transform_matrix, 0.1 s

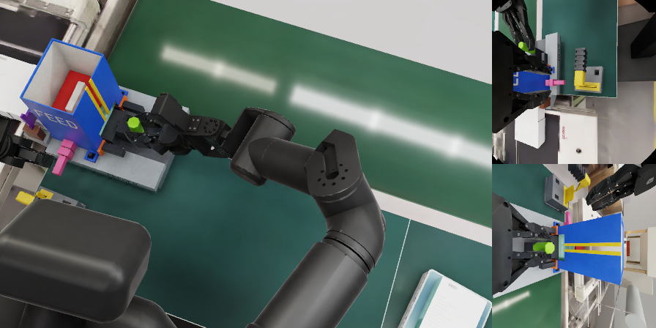R 416 169 119, 0 87 -50, 100 0 0, 26. L 266 304 182, 22 0 -97, -1 100 0, 41. Camera 51 -217 1200, 32 11 -94, 34 -94 0
right matrix: -0.005 1.000 -0.002 0.416 0.500 0.005 0.866 0.169 0.866 0.004 -0.500 0.119; gripper: 0.026
left matrix: -0.975 -0.005 0.222 0.266 -0.004 1.000 0.004 0.304 -0.222 0.003 -0.975 0.182; gripper: 0.041

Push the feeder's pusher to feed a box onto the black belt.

right matrix: -0.006 1.000 0.000 0.417 0.498 0.003 0.867 0.137 0.867 0.005 -0.498 0.120; gripper: 0.000
left matrix: -0.975 -0.006 0.223 0.267 -0.005 1.000 0.005 0.304 -0.223 0.003 -0.975 0.182; gripper: 0.042
